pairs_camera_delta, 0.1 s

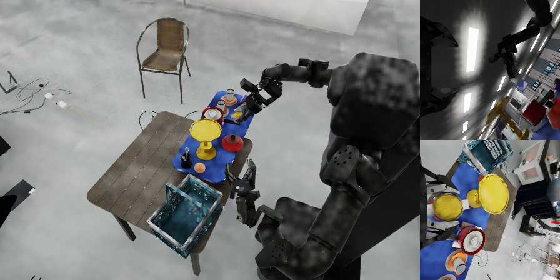R 136 -120 1224, -69 50 53, -4 -76 65, 58. L 115 84 1009, -15 -98 16, -86 21 47, 82. Camera 1192, 0 -66 -75

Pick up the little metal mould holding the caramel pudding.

R: position x=-6 y=+9 z=-36 rotation rx=-0.3 ry=-2.8 rz=-2.8 grip=-41 | L: position x=+4 y=+0 z=+6 rotation rx=+1.1 ry=-4.9 rz=+1.7 grip=+1
